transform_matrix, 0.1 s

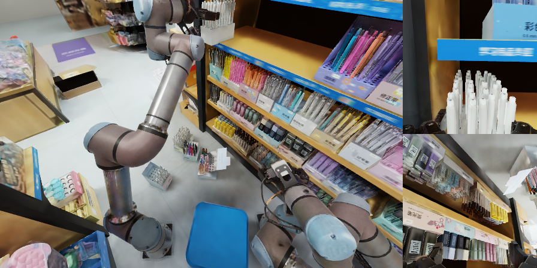R 150 -230 423, 86 -12 -50, 11 99 -5, 88. L 681 -46 799, 54 -82 -21, -84 -55 0, 74. Camera -129 68 966, 65 -4 -76, -9 -100 -3
right matrix: -0.499 0.114 0.859 0.150 0.015 0.992 -0.122 -0.230 -0.867 -0.048 -0.497 0.423; gripper: 0.088
left matrix: 0.118 -0.837 0.535 0.681 -0.173 -0.548 -0.819 -0.046 0.978 0.004 -0.209 0.799; gripper: 0.074

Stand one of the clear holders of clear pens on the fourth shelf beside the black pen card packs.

left matrix: 0.115 -0.837 0.535 0.668 -0.171 -0.547 -0.819 -0.027 0.978 0.003 -0.206 0.801; gripper: 0.075
